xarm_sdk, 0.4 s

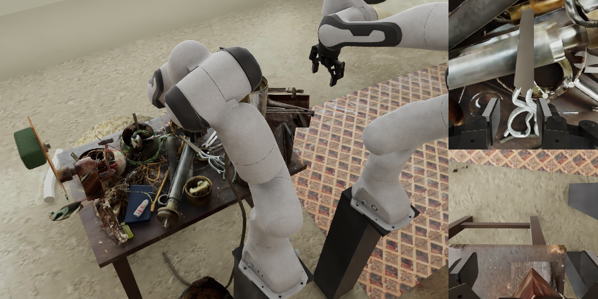R 338 -228 310, 1 -2 -100, -100 -2 -1, 85. L 471 222 135, -15 0 -99, 53 -84 -9, 31. Camera -470 640 1150, 59 -34 -73, -50 -86 -1
right.set_servo_cartesian([337.8, -227.7, 309.7, -179.6, -1.4, -88.6])
right.set_gripper_position(849)
left.set_servo_cartesian([470.6, 222.0, 134.9, -175.1, 7.3, 32.9])
left.set_gripper_position(315)

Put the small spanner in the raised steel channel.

left.set_servo_cartesian([464.2, 224.2, 119.2, -174.2, 5.6, 33.1])
